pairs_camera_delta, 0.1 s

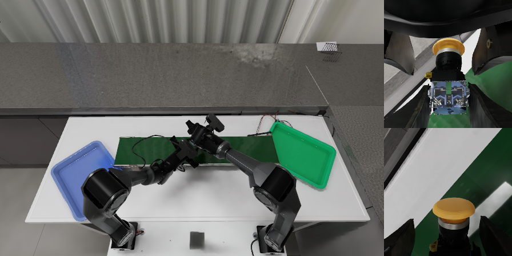R 35 34 868, 2 3 100, 66 75 -4, 62. L 12 63 867, 61 -49 63, 65 76 -4, 35. Camera 907, -1 -57 -82

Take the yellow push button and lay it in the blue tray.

R: position x=+1 y=+1 z=-5 rotation rx=-0.3 ry=+0.2 rz=-0.1 grip=+1 | L: position x=-2 y=-1 z=+0 rotation rx=+0.2 ry=-0.1 rz=-0.3 grip=-35
